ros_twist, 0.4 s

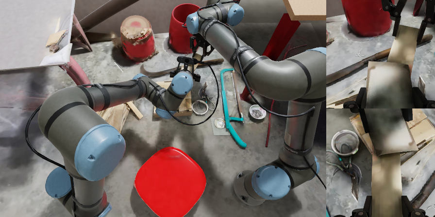R 626 -169 192, -32 19 -93, 50 87 1, 43. L 518 -104 189, 70 -16 -70, -21 -98 2, 65. Camera -96 3 999, 46 1 -89, 1 -100 -1

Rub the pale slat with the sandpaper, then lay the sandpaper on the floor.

right_twist: {linear: {x: 0.000, y: 0.000, z: 0.000}, angular: {x: 0.00, y: 0.00, z: 0.00}}
right_gripper: {position: 0.003}
left_twist: {linear: {x: -0.053, y: 0.031, z: -0.008}, angular: {x: -0.03, y: -0.03, z: 0.00}}
left_gripper: {position: 0.025}
